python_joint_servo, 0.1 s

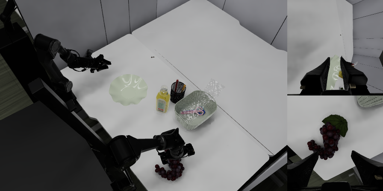R joints -6 87 -45 -3 44 -78, 268 -347 119, 17 -3 -99, 93 -32 17, 99. L joints 30 83 -10 54 -45 -103, 285 331 120, 84 -17 -52, 48 -22 85, 30. Camera -105 -611 1259, 32 46 -83, 82 -57 0
right.servo_j([-0.107, 1.516, -0.780, -0.052, 0.774, -1.357])
right.gripper.move(0.099)
left.servo_j([0.517, 1.446, -0.178, 0.940, -0.789, -1.797])
left.gripper.move(0.030)

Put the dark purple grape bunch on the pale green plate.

right.servo_j([-0.104, 1.525, -0.778, -0.046, 0.767, -1.343])
right.gripper.move(0.100)
